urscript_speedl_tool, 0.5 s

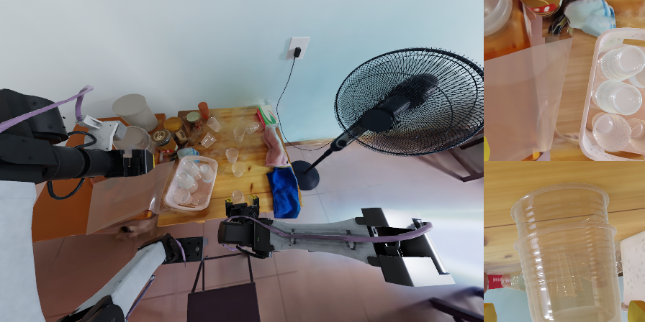R 12 570 121, -21 62 76, -98 -12 -17, 74. L -301 351 173, -2 89 46, 100 -1 6, 94. Camera 638, 3 89 46, 100 -3 0

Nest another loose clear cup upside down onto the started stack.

speedl(in_tool([-0.077, -0.032, -0.057, -0.24, 0.53, 1.15]), a=5) # right
rq_move(55) # right
speedl(in_tool([0.000, 0.000, 0.000, 0.00, 0.00, 0.00]), a=5) # left
rq_move(1) # left
